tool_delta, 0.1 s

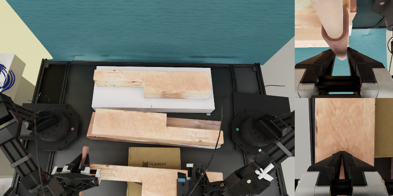R 116 756 -48, -50 87 3, 6 1 100, 0. L -228 737 50, 4 61 79, -100 -1 6, 18. Camera 915, 0 94 35, 100 0 0

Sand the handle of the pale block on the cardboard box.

R488503509498496499500 L498498499500499499482
